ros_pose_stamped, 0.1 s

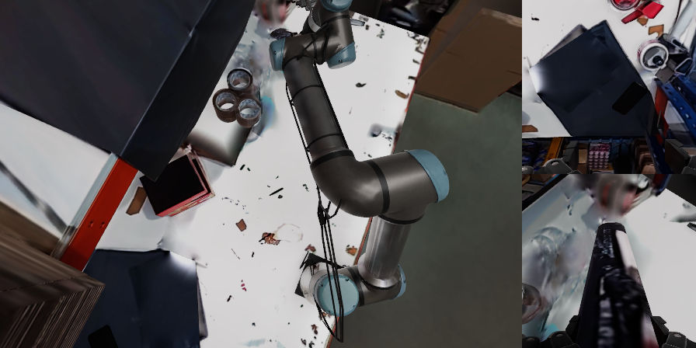R 383 -917 248, 21 -26 -94, -77 -64 0, 75. L 379 235 428, 47 0 -88, 1 100 1, 87. Camera 259 -230 1079, 9 -22 -97, -92 -39 0
right_pose: {position: {x: 0.3829, y: -0.9169, z: 0.2483}, orientation: {x: 0.893, y: -0.417, z: 0.154, w: 0.072}}
right_gripper: {position: 0.0752}
left_pose: {position: {x: 0.3795, y: 0.2353, z: 0.4277}, orientation: {x: 0.006, y: 0.970, z: 0.001, w: 0.245}}
left_gripper: {position: 0.0872}

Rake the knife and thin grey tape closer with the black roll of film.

right_pose: {position: {x: 0.3673, y: -0.8999, z: 0.2558}, orientation: {x: 0.895, y: -0.418, z: 0.140, w: 0.064}}
right_gripper: {position: 0.0349}
